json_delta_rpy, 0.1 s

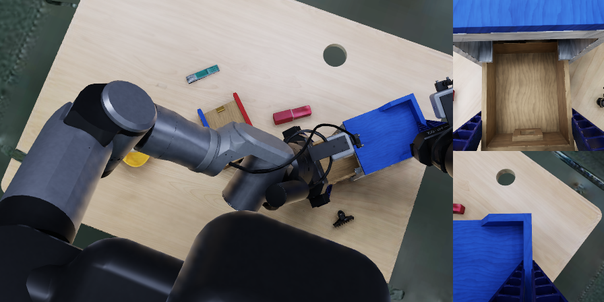R 456 -233 143, 44 39 -81, 66 -75 0, 9. L 338 -92 45, 35 -43 -83, -76 -66 2, 88. Camera 118 24 1226, 15 6 -99, 35 -94 0

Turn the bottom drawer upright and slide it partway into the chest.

{"right": {"grip": 0.25}, "left": {"position": {"x": 0.6, "y": -1.0, "z": -0.1}, "rotation": {"roll": 0.3, "pitch": -0.2, "yaw": 0.2}, "grip": 0.99}}
